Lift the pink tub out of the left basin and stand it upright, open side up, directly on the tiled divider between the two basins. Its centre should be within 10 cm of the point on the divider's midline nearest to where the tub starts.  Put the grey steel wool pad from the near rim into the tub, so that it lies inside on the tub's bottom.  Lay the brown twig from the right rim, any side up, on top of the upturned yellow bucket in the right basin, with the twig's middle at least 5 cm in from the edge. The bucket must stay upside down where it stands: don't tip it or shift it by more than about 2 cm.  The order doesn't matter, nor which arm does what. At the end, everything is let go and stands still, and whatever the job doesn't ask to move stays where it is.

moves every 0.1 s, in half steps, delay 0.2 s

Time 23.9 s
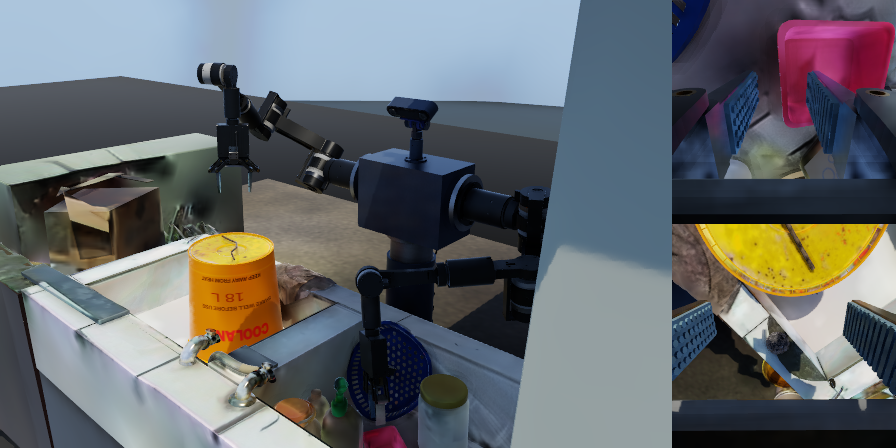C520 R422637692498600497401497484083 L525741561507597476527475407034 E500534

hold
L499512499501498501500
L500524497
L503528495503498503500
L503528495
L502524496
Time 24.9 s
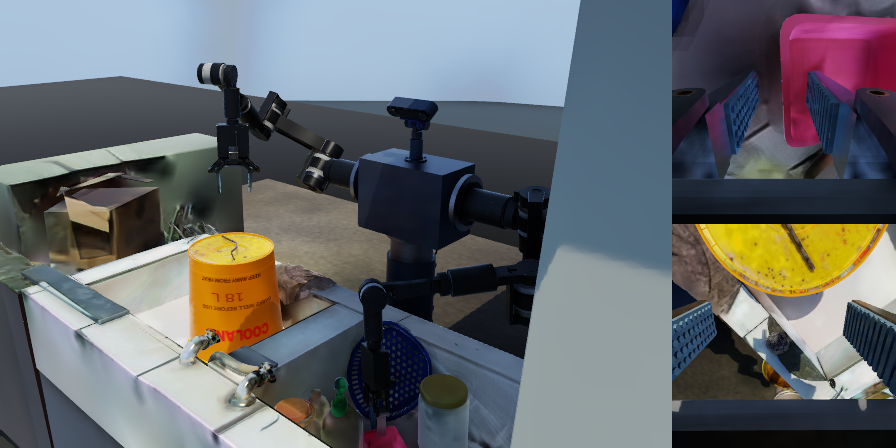C520 R422637692498600497401497484083 L525750560505597478529477407034 E500534

L500516497500500500466
L500504500500500500466
L500500500500500500476
L500500500500500500495
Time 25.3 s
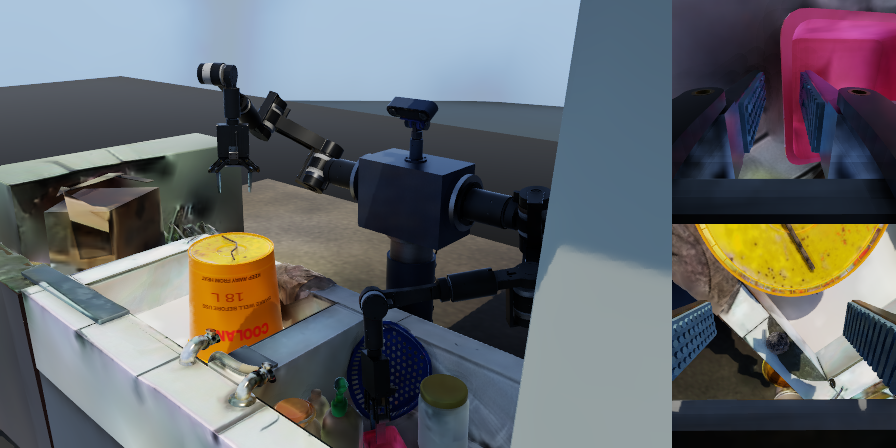C520 R422637692498600497401497484083 L526754559505597478529477407024 E500534

hold
hold
L500476503
L500452506
L497424508
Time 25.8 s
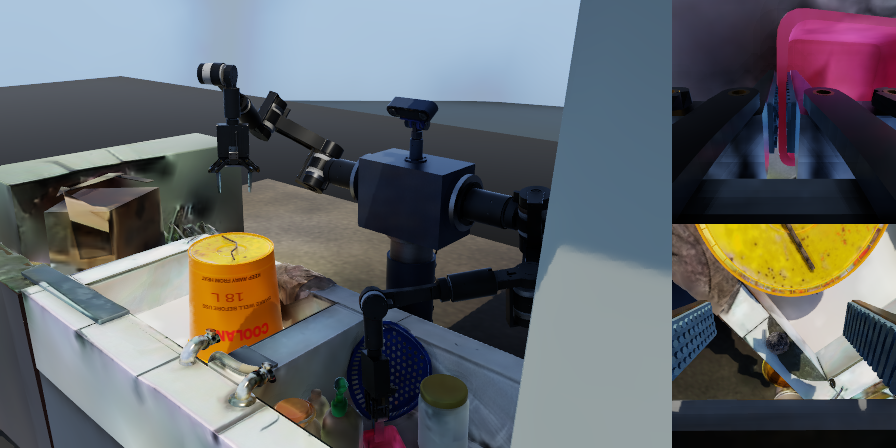C520 R422637692498600497401497484083 L526753559505597478529477407004 E500534

L498406510
L497398511
L497398511
L497396511
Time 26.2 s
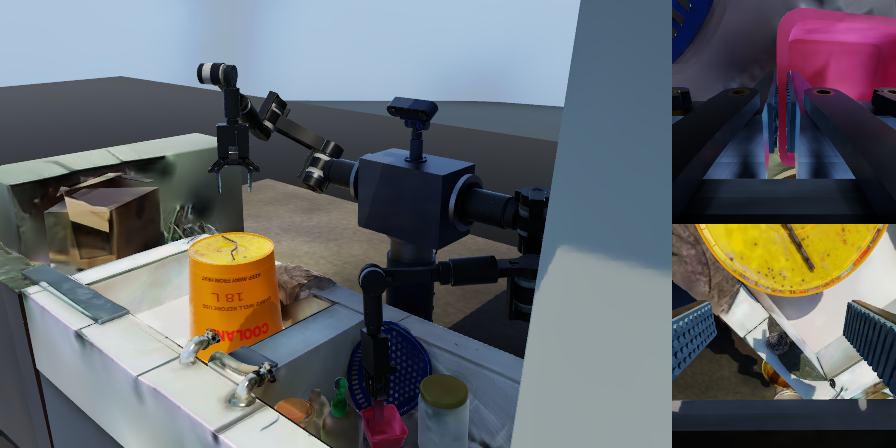C520 R422637692498600497401497484083 L525737562505597478529477407004 E500534

L497396511
L490400519
L486402526
L480424529500516500496
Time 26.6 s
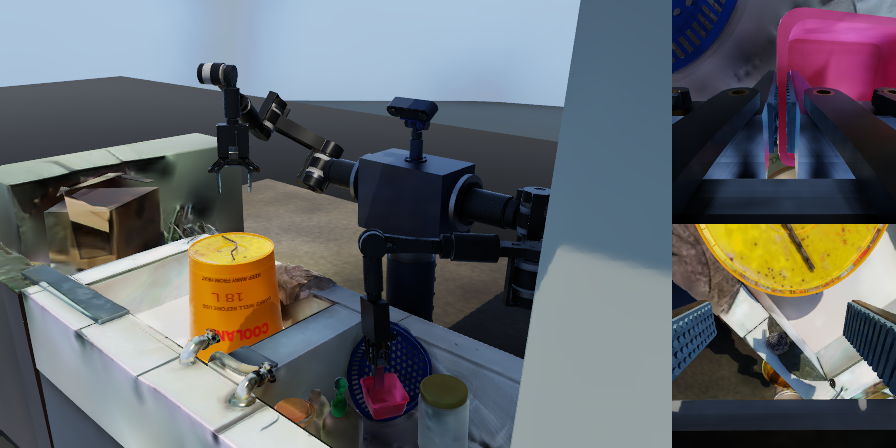C520 R422637692498600497401497484083 L525716564506597478529477407004 E500534

L480448529500530500496
L477460531500532500496
L476464533500532500496
L479474527500524500496
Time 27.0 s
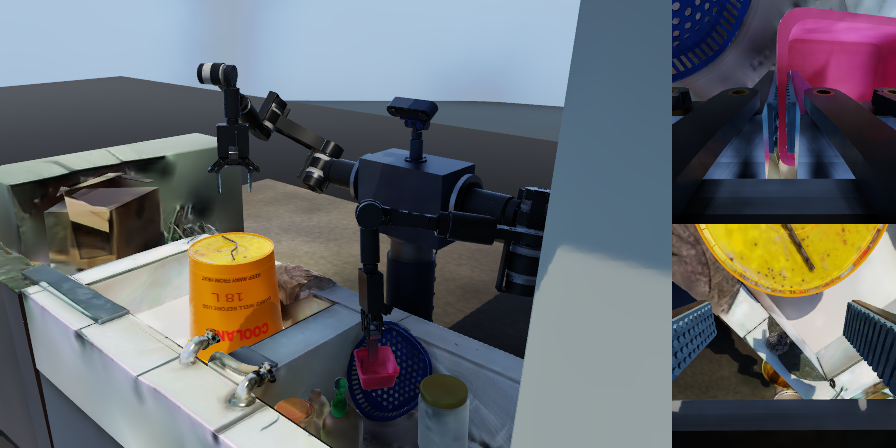C520 R422637692498600497401497484083 L521702569503597478519477404004 E500534

L483480520499518501496
L492490512500510500496
L498498504
hold
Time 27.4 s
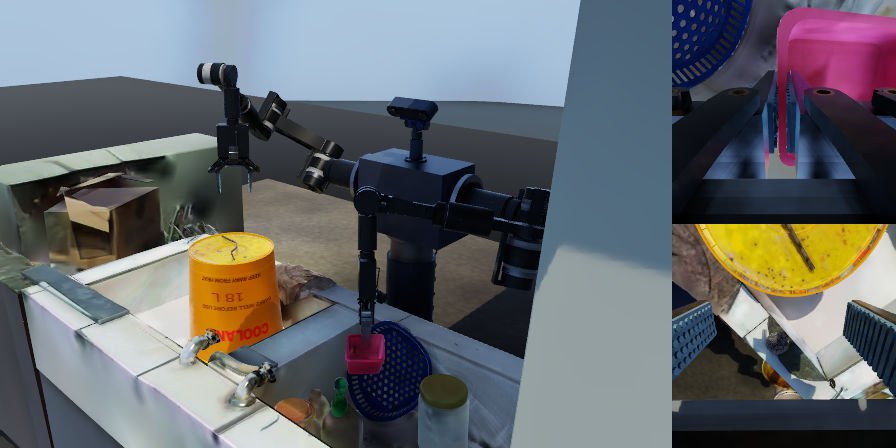C520 R422637692498600497401497484083 L517696575499597477500477403004 E500534

hold
hold
L491500508500506500496
L467496529500520500496
L443494559500538500496
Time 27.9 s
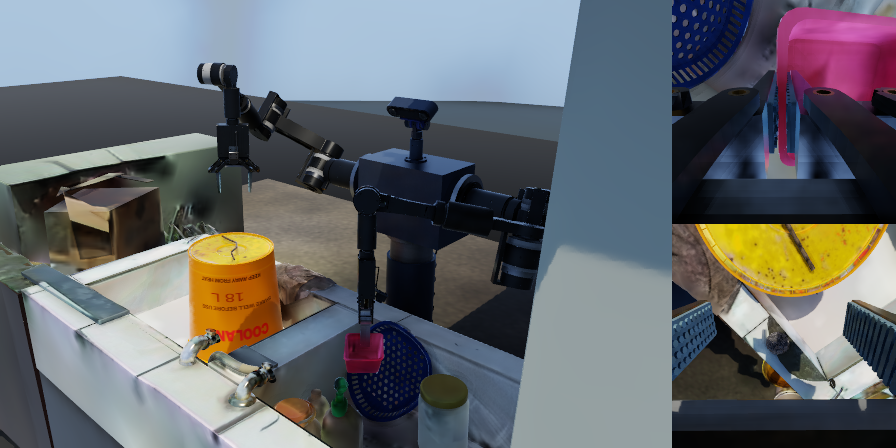C520 R422637692498600497401497484083 L517696575499597477498477403004 E500534

L423492585499554501496
L415492603499560501496
L419492610499560501496
L430494605497556500496
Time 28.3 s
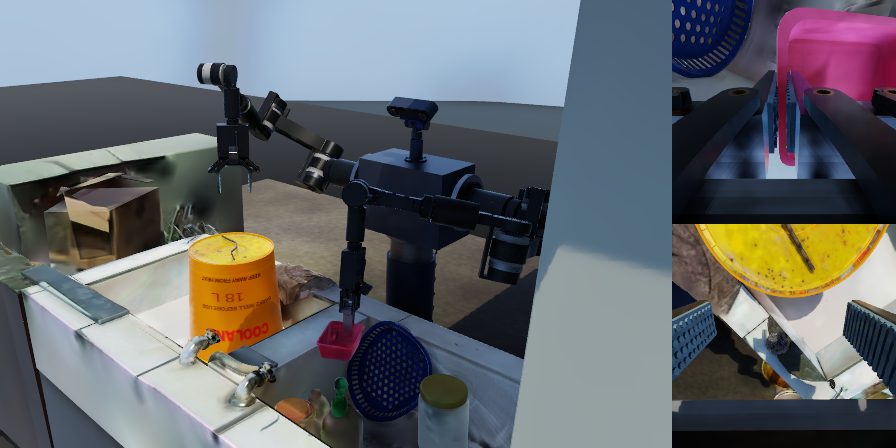C520 R422637691498600497401497484083 L507695586493597478473477406004 E500534

L447498588497546500496
L467500556499528499496
L487500522500510500496
L498500504
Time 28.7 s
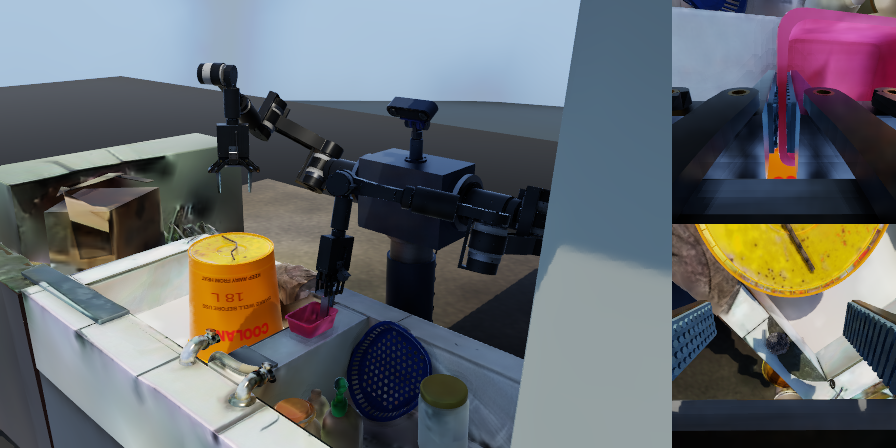C520 R422637691498600497401497484083 L491694609484597482436476427004 E500534

hold
hold
hold
L499512501
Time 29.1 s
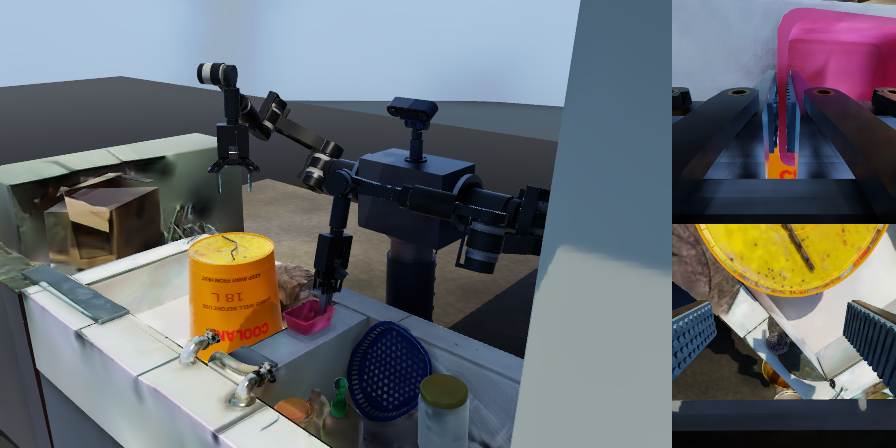C520 R422637691498600497401497484083 L490694610484597482434476429004 E500534

L499524501
L500526500
L500514500500498500527
L500504500500498500527
L500500500500500500524
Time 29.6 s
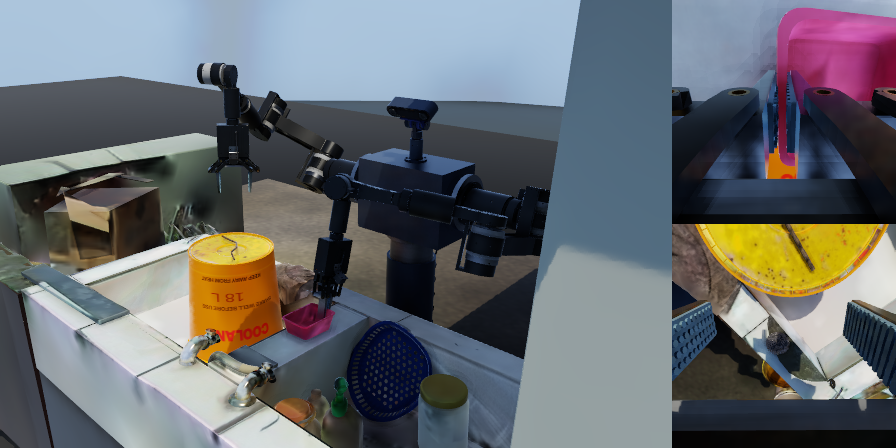C520 R422637691498600497401497484083 L490697610484597482435476428005 E500534

L500500500500500500508
hold
hold
hold
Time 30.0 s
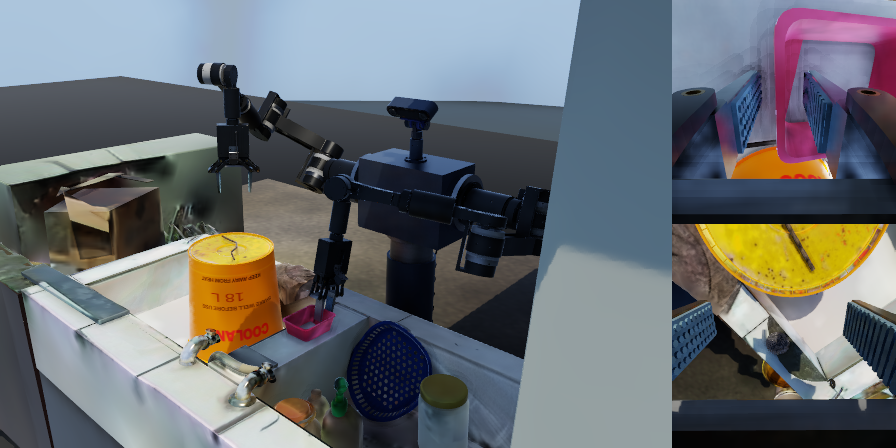C520 R422637691498600497401497484083 L490698610484597482435476428029 E500534

L504478504
L510456508
L526434499
L540424488
L557430470
L569442460
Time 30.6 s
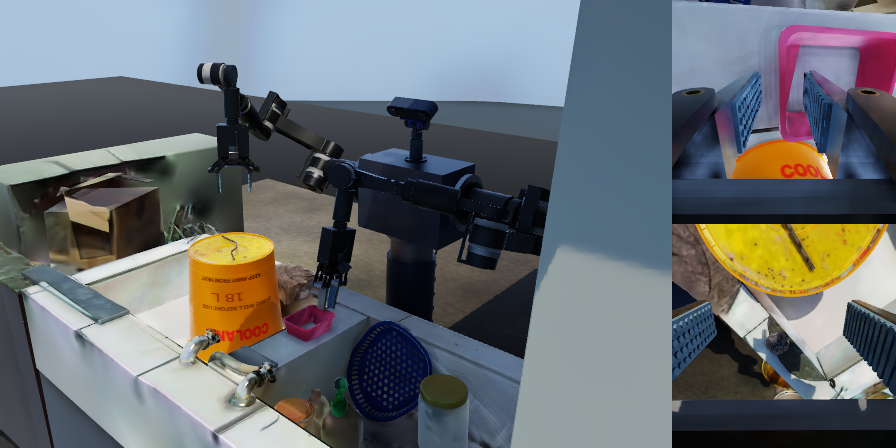C520 R422637692498600497401497484083 L492690611484597482435476428029 E500534

L573446453
L573446453
L572446454
L572446454
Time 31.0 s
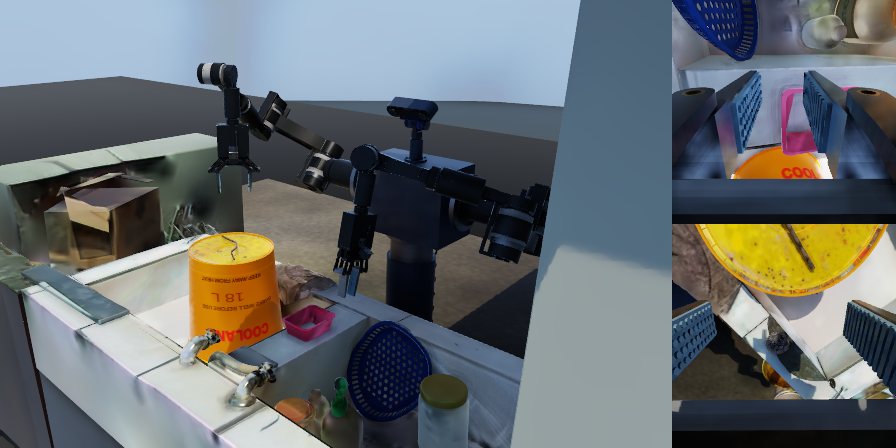C520 R422637692498600497401497484083 L508675603484597482435476428029 E500534

L572446454
L572446454
L570448456
L567450458
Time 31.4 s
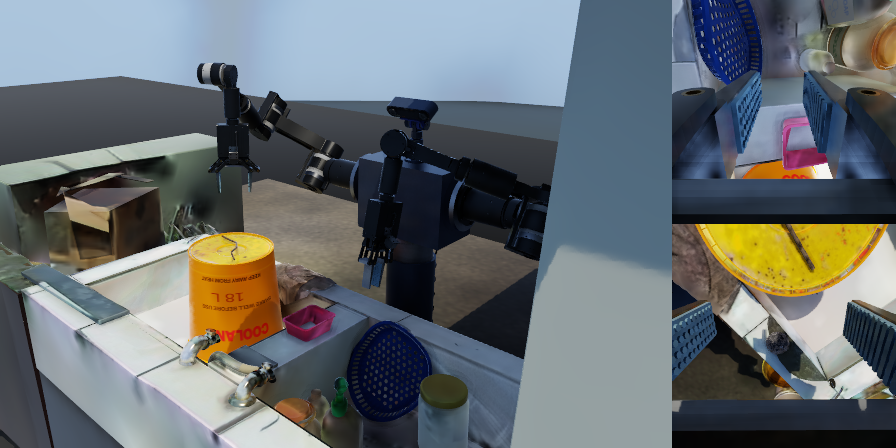C520 R422637692498600497401497484083 L523664593484597482435476428029 E500534

L553460469
L540470475
L521486487
L504496496
